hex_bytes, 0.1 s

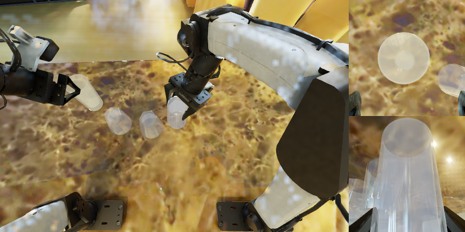R 13 430 211, -37 89 -28, 70 6 -71, 60. L -293 361 240, 14 87 47, 96 0 -27, 91. Camera 544, 1 92 40, 100 -1 0

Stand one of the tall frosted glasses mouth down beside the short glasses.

80F80281E7E47FF80F75D80080080080080080012C
